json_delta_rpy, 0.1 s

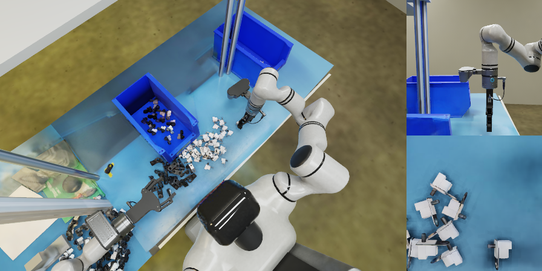R 244 -354 66, 0 0 -100, -10 -100 0, 53. L 240 86 241, 0 -99 -14, -100 0 0, 62. Camera 122 27 907, 24 -22 -95, -68 -73 0

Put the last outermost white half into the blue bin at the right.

{"right": {"position": {"x": 3.7, "y": 1.0, "z": -3.6}, "grip": 0.87}, "left": {"grip": 1.00}}
